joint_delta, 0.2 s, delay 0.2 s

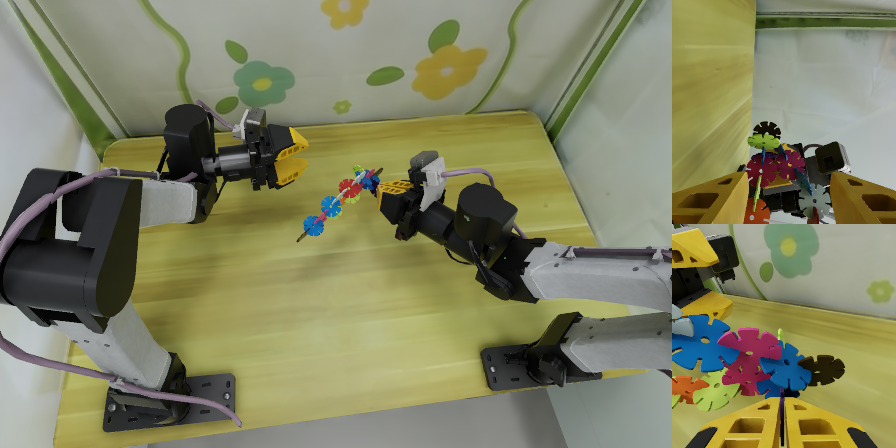R joints 41 79 21 44 0 14, 288 -58 146, 73 64 -24, 59 -77 -25, 1. L joints -12 105 46 45 68 -83, 357 78 166, 16 -98 -9, 12 -7 99, 40. Camera -53 84 726, 44 -8 -90, -10 -99 5

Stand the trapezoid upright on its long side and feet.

R692618473576878598499 L504485487488502511499
